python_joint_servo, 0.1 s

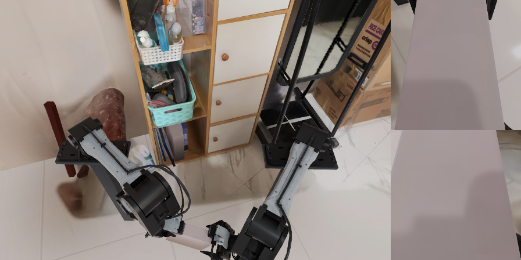R joints 149 193 71 60 58 53, -159 -44 181, 23 86 -46, 97 -23 8, 86. L joints -133 177 42 75 -21 -23, -136 74 222, -5 -58 -81, -97 22 -10, 40. Camera -440 -9 1206, 61 1 -80, 2 -100 0
right.servo_j([2.592, 3.371, 1.241, 1.044, 1.018, 0.930])
right.gripper.move(0.086)
left.servo_j([-2.320, 3.088, 0.726, 1.307, -0.366, -0.400])
left.gripper.move(0.040)

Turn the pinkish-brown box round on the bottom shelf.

right.gripper.move(0.082)
left.servo_j([-2.320, 3.088, 0.725, 1.307, -0.366, -0.400])
left.gripper.move(0.000)
